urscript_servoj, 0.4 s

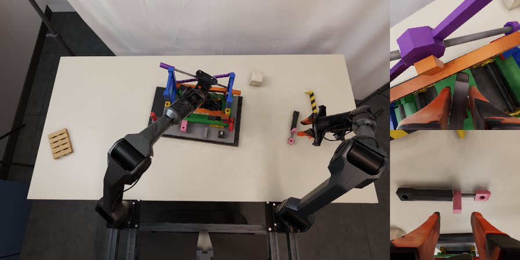R joints -35 118 -73 33 67 54, 331 -410 71, 14 48 -87, -96 29 0, 41. L joints -30 123 -99 13 44 -14, 438 -2 141, 50 -16 -85, -49 -86 -12, 19. Camera 2 -3 980, 33 3 -94, 2 -100 -3
servoj([-0.6108, 2.0574, -1.2733, 0.5700, 1.1750, 0.9411]) # right
rq_move(150) # right
servoj([-0.5293, 2.1435, -1.7199, 0.2322, 0.7601, -0.2506]) # left
rq_move(207) # left

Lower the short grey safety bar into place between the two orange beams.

rq_move(151) # right
servoj([-0.5454, 2.1594, -1.7734, 0.3138, 0.8415, -0.6632]) # left
rq_move(255) # left
